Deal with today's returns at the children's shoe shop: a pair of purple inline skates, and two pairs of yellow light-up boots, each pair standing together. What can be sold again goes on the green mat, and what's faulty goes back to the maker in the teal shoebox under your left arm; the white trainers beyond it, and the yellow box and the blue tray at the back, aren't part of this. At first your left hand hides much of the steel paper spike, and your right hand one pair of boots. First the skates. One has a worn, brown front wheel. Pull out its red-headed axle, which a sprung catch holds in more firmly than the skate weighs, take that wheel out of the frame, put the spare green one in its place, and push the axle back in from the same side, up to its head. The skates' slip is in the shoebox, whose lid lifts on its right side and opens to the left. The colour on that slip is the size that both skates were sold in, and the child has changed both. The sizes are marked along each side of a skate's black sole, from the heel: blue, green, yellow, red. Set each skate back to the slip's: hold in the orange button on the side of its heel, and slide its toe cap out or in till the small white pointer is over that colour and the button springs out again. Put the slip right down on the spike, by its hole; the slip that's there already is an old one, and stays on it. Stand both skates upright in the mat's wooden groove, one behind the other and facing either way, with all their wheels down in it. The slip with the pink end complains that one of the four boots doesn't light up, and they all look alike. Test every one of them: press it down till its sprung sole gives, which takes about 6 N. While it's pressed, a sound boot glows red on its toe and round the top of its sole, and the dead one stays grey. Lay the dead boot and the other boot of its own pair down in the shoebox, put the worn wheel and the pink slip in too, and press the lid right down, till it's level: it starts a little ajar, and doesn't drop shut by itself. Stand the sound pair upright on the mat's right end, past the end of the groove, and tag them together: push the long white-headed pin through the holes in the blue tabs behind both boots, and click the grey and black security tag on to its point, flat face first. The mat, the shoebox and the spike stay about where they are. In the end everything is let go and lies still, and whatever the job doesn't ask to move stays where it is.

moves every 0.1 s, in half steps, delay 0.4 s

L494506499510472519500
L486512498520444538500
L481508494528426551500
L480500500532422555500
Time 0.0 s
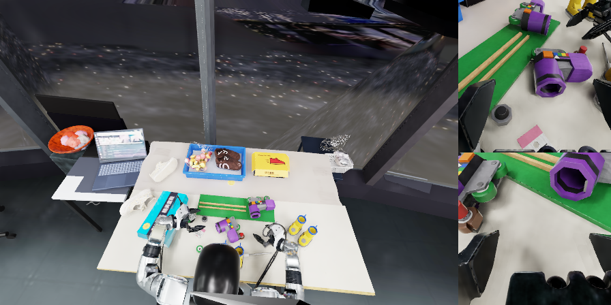C547 R551746347441544567579516559083e570722272 L483725352590531529535486407084e435717293

L474504499531420557500
L469514493529420557500
L465526494522420538500
L468540487518428516500
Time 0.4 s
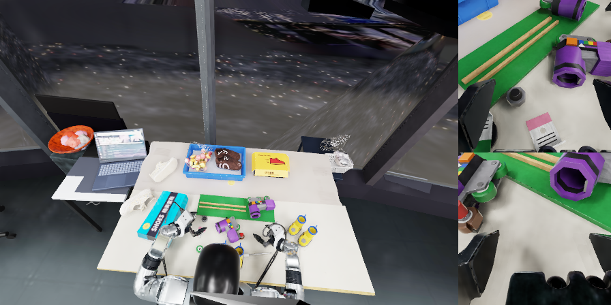C547 R551746347441544567579516559083e570722272 L481727351569543558563505422084e435720287

L465544494520432480500
L456542507527432457500
L452546518532432440500e536520405
L456542521535434434500e555518431
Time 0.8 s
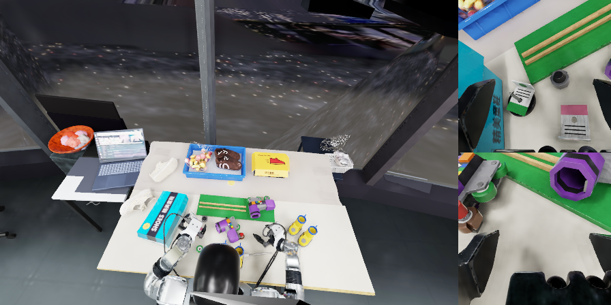C547 R551746347441544567579516559083e570722272 L476729351519544588586535463084e442726287

L471524513525458457500
L489508505514482480500
hold
L506500495
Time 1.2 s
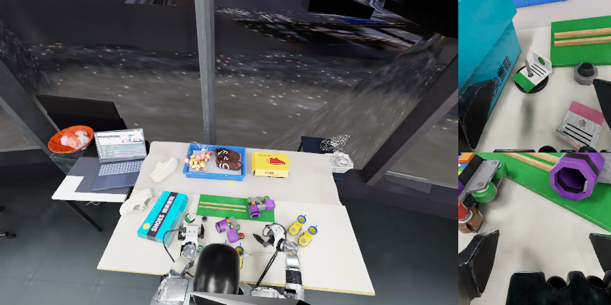C547 R551746347441544567579516559083e570722272 L468739352490532594599513506084e450732273

L506500495
L506500495
L508500497
L506498497
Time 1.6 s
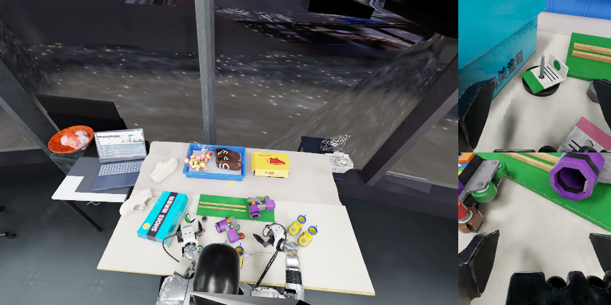C547 R551746347441544567579516559083e570722272 L465741353481526595598498521084e454733269

hold
hold
hold
hold
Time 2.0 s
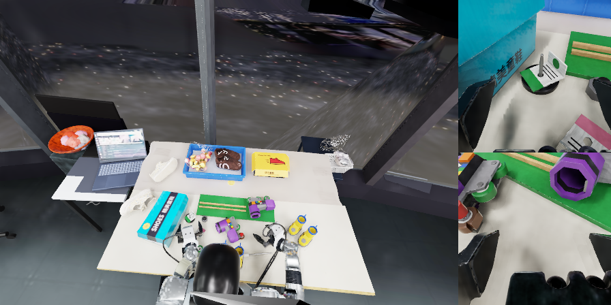C547 R551746347441544567579516559083e570722272 L465741353481526595598499520084e454733269

hold
L488502503
L479502506
L473496507
L473490507
L480468504
L488446503
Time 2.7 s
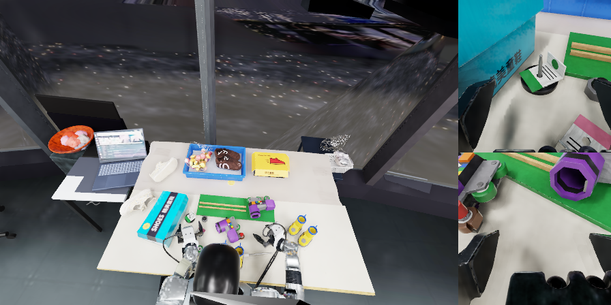C547 R551746347441544567579516559083e570722272 L465741353481526595598499520084e453733269

L491424505504498500500
L486418504506494501500
L471406511517482504500
L458396517525472507500
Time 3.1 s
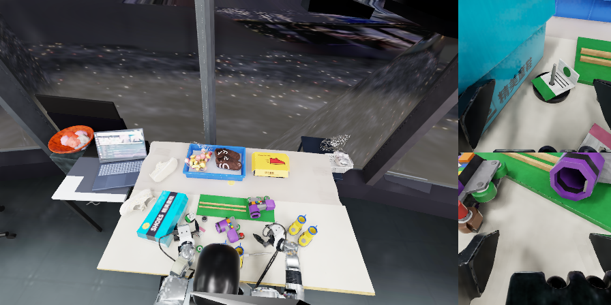C547 R551746347441544567579516559083e570722272 L461738354481526595598499520084e451732270

L438396525529468509500
L423402529529466511500
L403416535528466513500
L390428539528464513500
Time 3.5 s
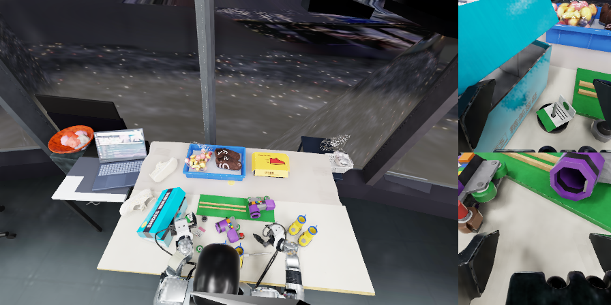C547 R551746347441544567579516559083e570722272 L458721356475517595597499526084e451732278

L421456527519476508500
L457478513510486503500
L484528500479522496500
L487564493453550491500
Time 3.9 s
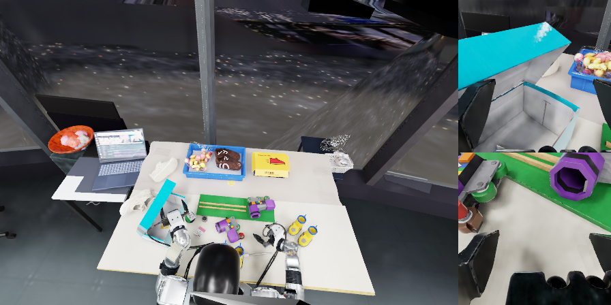C547 R551746347441544567579516559083e570722272 L446705361457498590590499543084e450731288

L482590482432568487500
L477588474430572484500
L466592466428570482500e404408450
L459590460427568478500
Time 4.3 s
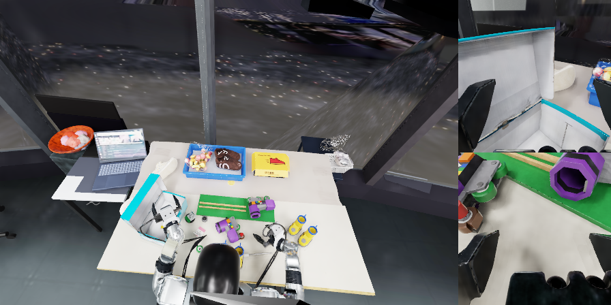C547 R551746347441544567579516559083e570722272 L438705363457499590590503543084e445728288

L469550473456542483500
L481508494486516485500
L492490503503500492500
L489486505
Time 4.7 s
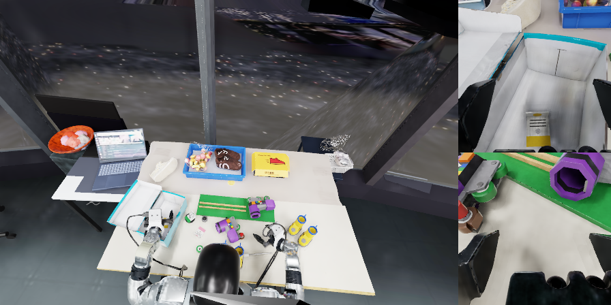C547 R551746347441544567579516559083e570722272 L434723358499544590600507498084e431717279

L489486505
L489484505
L491486505
L494490503
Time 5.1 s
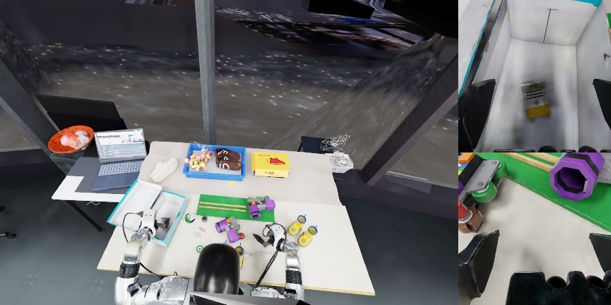C547 R551746347441544567579516559083e570722272 L432728355514556581599498484084e426709277

L498496502
hold
hold
hold
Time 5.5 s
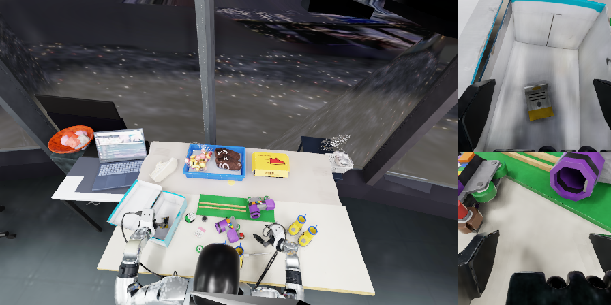C547 R551746347441544567579516559083e570722272 L431727356513555583599498485084e426709277

hold
L501510492476490499466
L500520482451480495466
L504550481441478495479
L506582481439480497500
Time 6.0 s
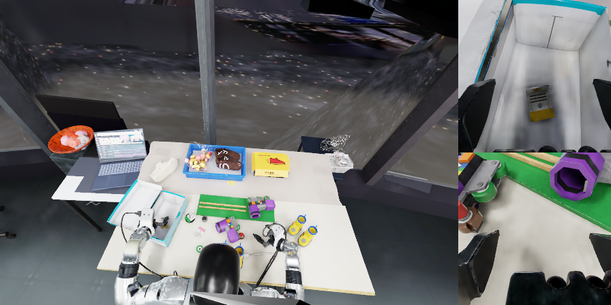C547 R551746347441544567579516559083e570722272 L431726356513554583599498485084e426709278

L506606501454482505500e515502543
L510620515465486510500e516508534
L508586513481492508500
L507540509492498505500
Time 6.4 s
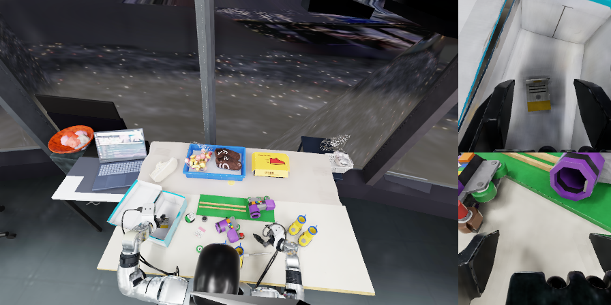C547 R551746347441544567579516559083e570722272 L431728356506569572600495497050e426707287

L502512500
L502504502
hold
hold
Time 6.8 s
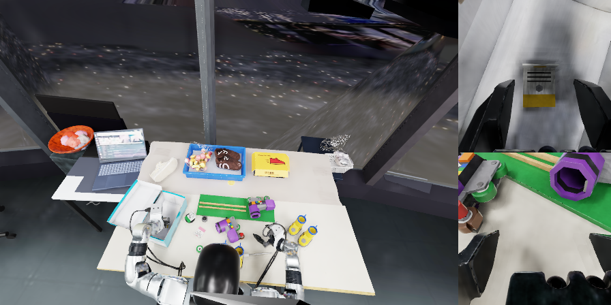C547 R551746347441544567579516559083e570722272 L432743358498581558600498505050e429708293

hold
hold
hold
L502522516
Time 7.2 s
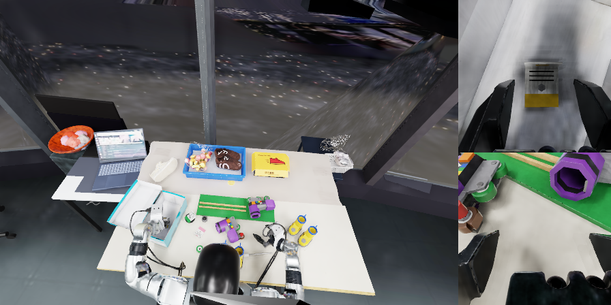C547 R551746347441544567579516559083e570722272 L432744358497582557600500505050e429708293

L499542530
L495546531
L492538521
L495520509
L498510502
L500502500500500498481
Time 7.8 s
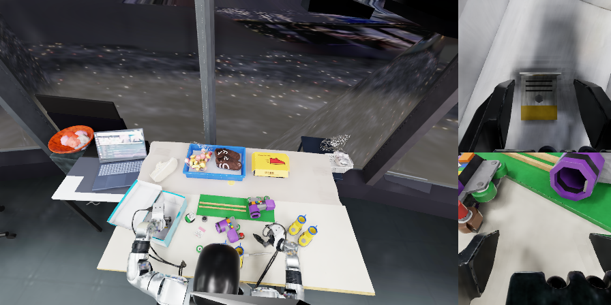C547 R551746347441544567579516559083e570722272 L432747361498581558600499505050e430709295

L500500500500500498481
L500502500500498500489
L498500500500498500494
L500500500500500500494
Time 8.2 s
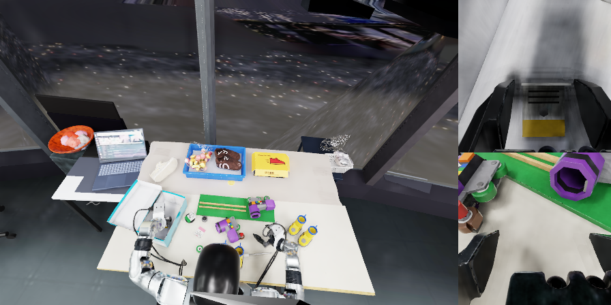C547 R551746347441544567579516559083e570722272 L431751363497582558600500505046e431709296

L500498500500500500494
L498498500500500500504
hold
hold
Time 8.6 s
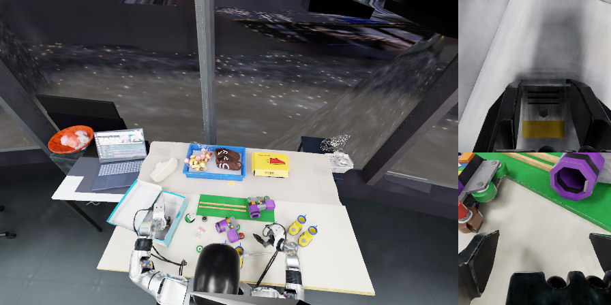C547 R551746347441544567579516559083e570722272 L432751363497582557600499506037e431709296

hold
L500456504506502501500
L505414509514504500500
L514374519528512499500
L521362524536516496500
L529362523540514500500
L538370520540510500500
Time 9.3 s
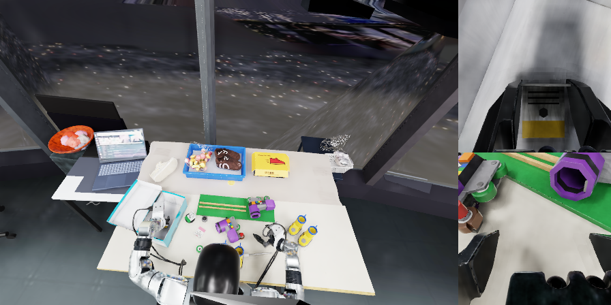C547 R551746347441544567579516559083e570722272 L431747363497581559600500505037e430708296

L571404504535496508500
L597436487530480517500e536540532
L623478470520472520500e549550539
L625496462517464522500
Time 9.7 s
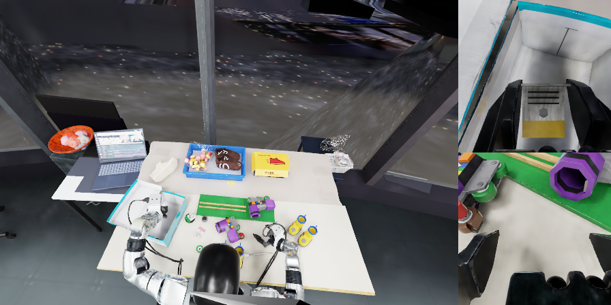C547 R551746347441544567579516559083e570722272 L433725368501567574600500499037e428704296

L611552465504470504500
L581588469497476492500e555568492
L544620477494480481500e537570452
L534632484495486472500
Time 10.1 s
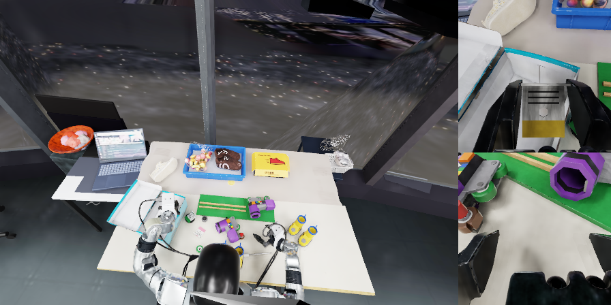C547 R551746347441544567579516559083e570722272 L448713367483550585599511513037e434710301

L523586491500492480500
L512534501503496492500
L508502503
L510504499
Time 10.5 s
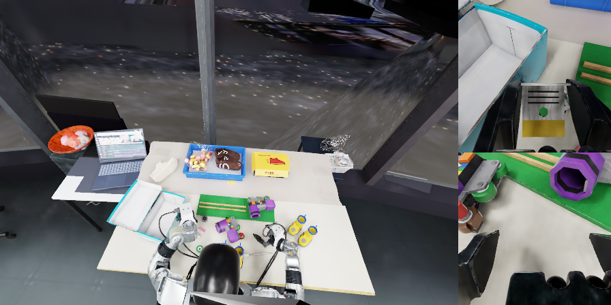C547 R551746347441544567579516559083e570722272 L462729361475554580596506527037e443720300

L510504497
L510504497
L508504497
L506502497
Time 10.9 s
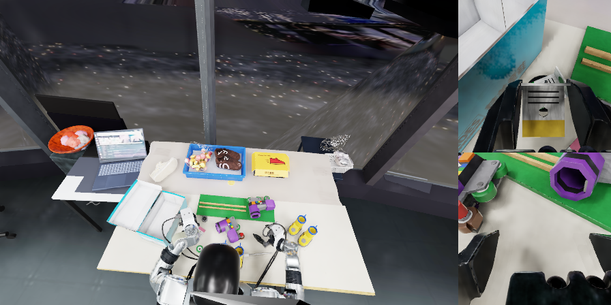C547 R551746347441544567579516559083e570722272 L463736361475555580595500530037e445725295

hold
hold
hold
hold
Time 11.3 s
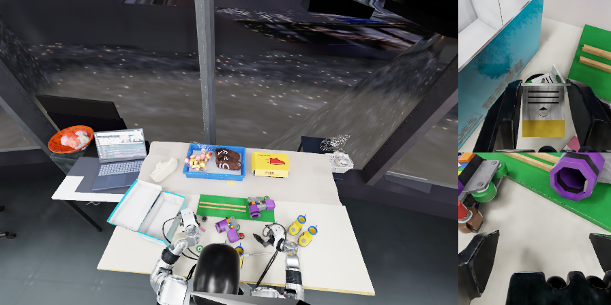C547 R551746347441544567579516559083e570722272 L464737361476555580596500530037e445725295

hold
L494500517498496498500
L488500534496490496500
L483502544493486495500
L481504542491484495500
L483506532492488497500
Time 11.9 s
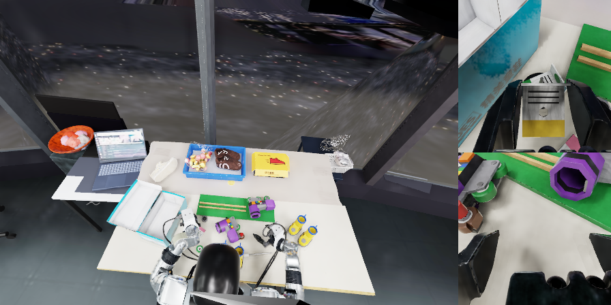C547 R551746347441544567579516559083e570722272 L464737361476555580596499529037e446725296

L488508521494490497500
L493510511496494496500
L497506506
L496506504
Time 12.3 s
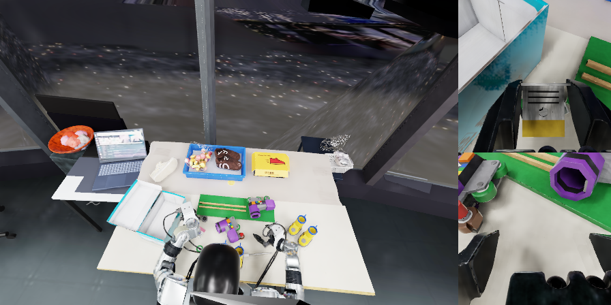C547 R551746347441544567579516559083e570722272 L462736368471558576593499536037e448723301

L496508504500496498500
L496514502498490500500e518510500
L496518502498486500500
L492522501498480500500
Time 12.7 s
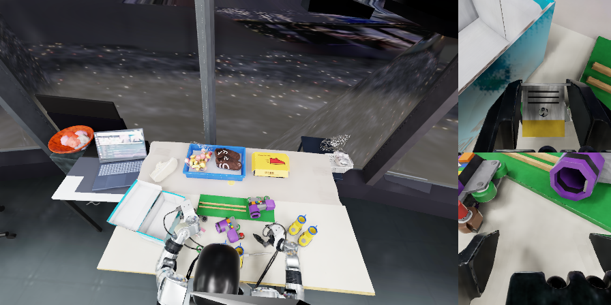C547 R551746347441544567579516559083e570722272 L461738369470560574592499539037e449723302

L488522501496478498500
L492524501494484497500
L494524503494492497500
L496514504
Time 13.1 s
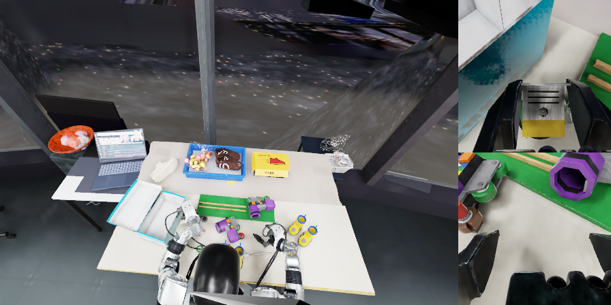C547 R551746347441544567579516559083e570722272 L461741369467562572590498543037e452725302

L498504504
hold
hold
hold
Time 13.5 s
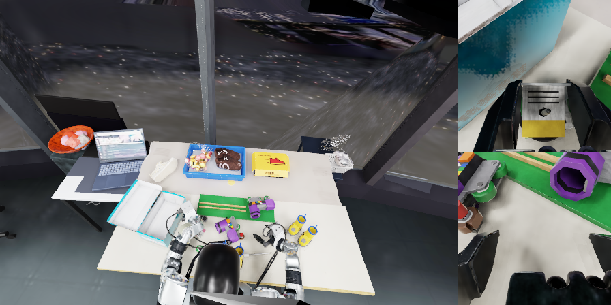C547 R551746347441544567579516559083e570722272 L460746369462565566586498551037e454725302

L500502502498500502514
L500500502498500502508
hold
hold
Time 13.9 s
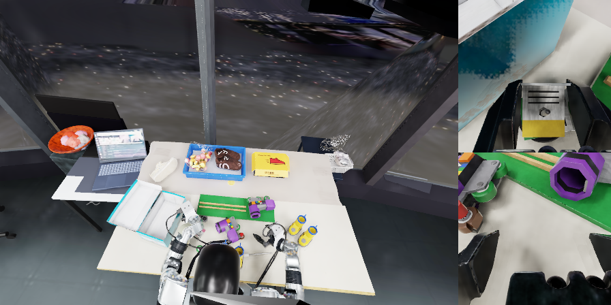C547 R551746347441544567579516559083e570722272 L460746369462565566586498551037e454725302

hold
hold
hold
hold
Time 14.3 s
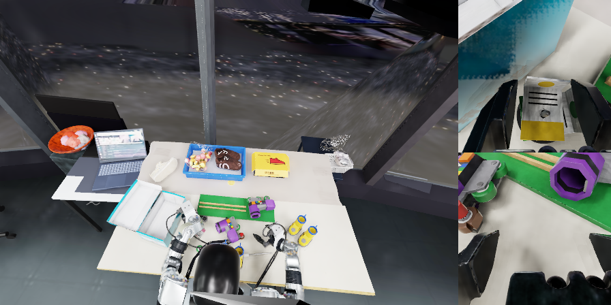C547 R551746347441544567579516559083e570722272 L460746369462565566586499551045e454725302

hold
L509478487
L515456474500502498500
L528450467500522498523
L534458466498542498523
L544476463494570501513
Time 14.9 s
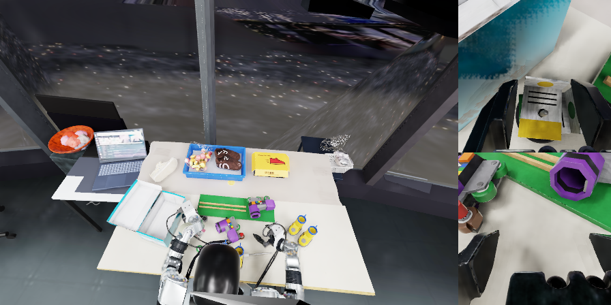C547 R551746347441544567579516559083e570722272 L460746369461565566586499551045e454725302

L550490460492588499500
L556498458492600499500
L561500455490602499500
L559500453490602499500e447456494
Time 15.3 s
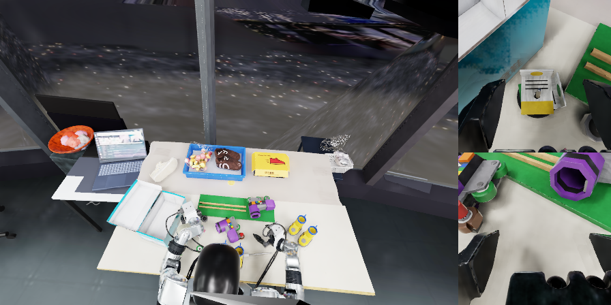C547 R551746347441544567579516559083e570722272 L464739364471565570593500538067e451724302

L557502451488602499500
L558502457489598505500
L564506461489594511500
L592522463484592520500
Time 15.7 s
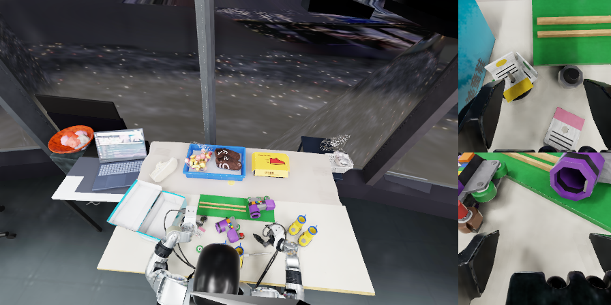C547 R551746347441544567579516559083e570722272 L473738358514569571598501480067e440718299

L613532467481592526500
L574532480484558522500
L519532486488522515500
L490520497494500505500
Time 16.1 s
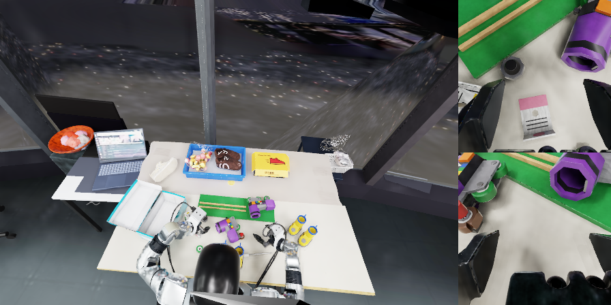C547 R551746347441544567579516559083e570722272 L486737351549574546568500427067e436709304

L496502504
L497498506
L497496508
L497496506
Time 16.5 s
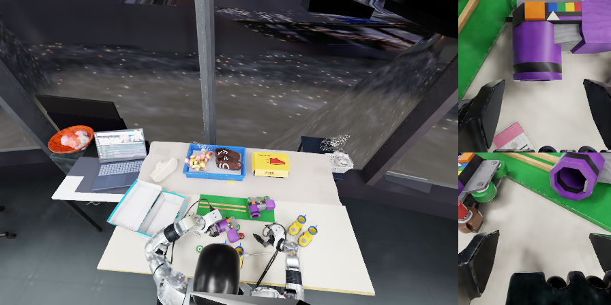C547 R551746347441544567579516559083e570722272 L499741347553582523540499409067e442703314

L499496506
L498496504
hold
hold
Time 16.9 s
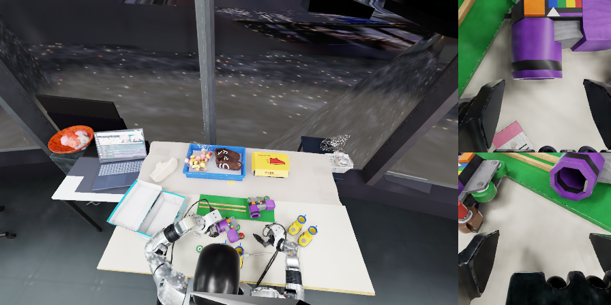C547 R551746347441544567579516559083e570722272 L498741347552582522541499409067e442703314

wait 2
L515524510
L531548521
L534556518498498502500
L526546513
L513526507
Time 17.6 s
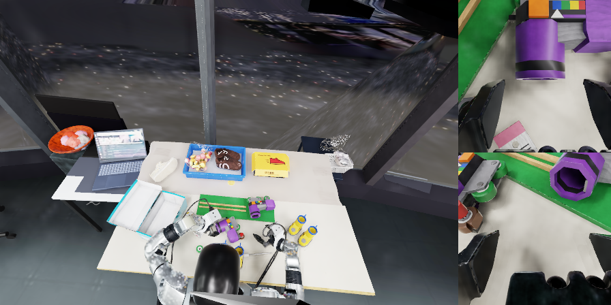C547 R551746347441544567579516559083e570722272 L498741348553582524542499409067e443704314

L504512504
L504504498500502500460
L506502497500502500460
L504502498500502500460
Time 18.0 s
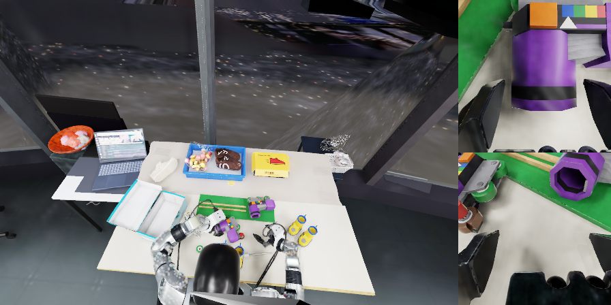C547 R551746347441544567579516559083e570722272 L503749351553582523542498409067e447707315

L504502498500502500460
L504502498500502500460
L502502498500502500460
hold
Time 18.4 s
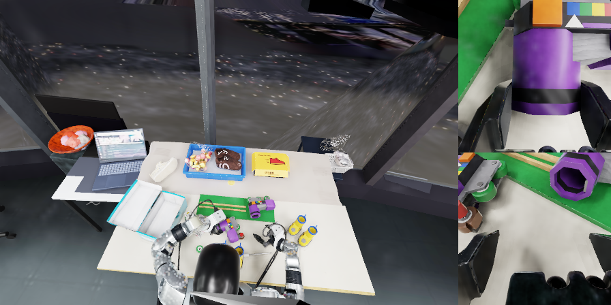C547 R551746347441544567579516559083e570722272 L503749351552582523543498410050e448707315

hold
hold
hold
R493480511515490470485 L500474498496494496490
